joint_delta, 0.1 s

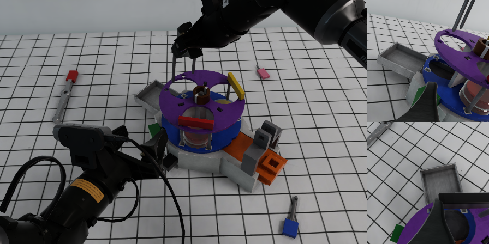R joints 29 126 -129 14 57 -11, 493 39 217, 43 52 -73, 64 -75 -15, 62. L joints -31 89 -21 -5 -50 -15, 344 122 153, 88 -42 -20, -36 -88 30, 73. Camera 17 48 581, 64 1 -77, -1 -100 -2

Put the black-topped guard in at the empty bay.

R514487510485474463458 L500500500500500500501
